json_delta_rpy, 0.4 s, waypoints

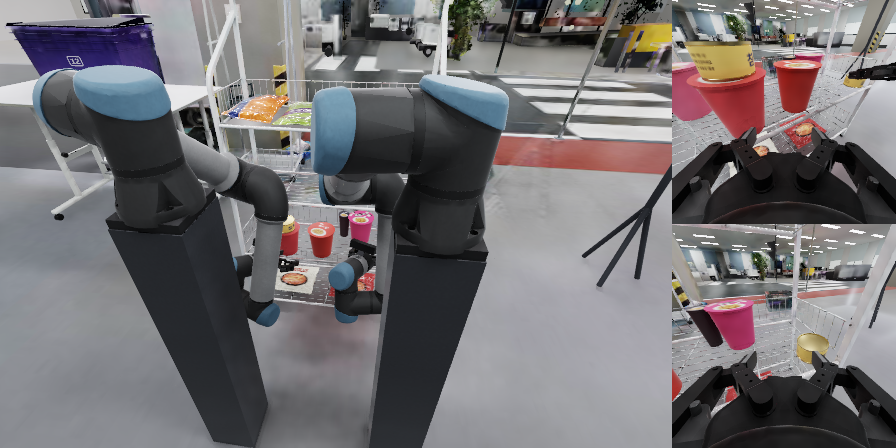R 485 -158 -457, 87 -36 -34, -38 -92 -1, 85. L 445 170 -484, 76 -51 -40, -56 -83 0, 85. Camera -466 -144 323, 82 12 -57, 14 -99 0

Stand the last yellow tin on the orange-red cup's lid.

{"right": {"position": {"x": 5.7, "y": -9.4, "z": -4.3}, "rotation": {"roll": -0.1, "pitch": 0.1, "yaw": -11.2}}, "left": {"position": {"x": -1.5, "y": 15.7, "z": 0.3}, "rotation": {"roll": 0.0, "pitch": 0.0, "yaw": -0.6}}}
